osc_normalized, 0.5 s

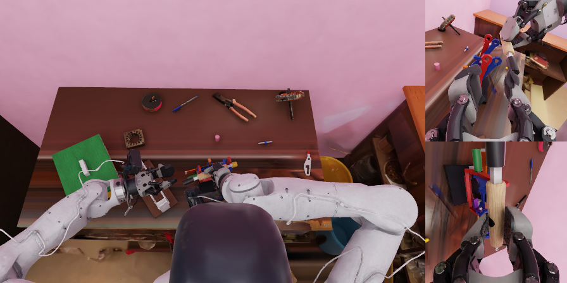R 403 -1 232, 53 35 -77, 71 30 63, 21. L 397 128 227, 30 -96 1, -92 -28 27, 30. Camera 78 14 1111, 45 -2 -90, -1 -100 1

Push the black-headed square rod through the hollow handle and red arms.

[0.124, -0.031, 0.011, 0.114, -0.295, -0.049, 1.00, 0.000, 0.000, 0.000, 0.000, 0.000, 0.000, 0.49]
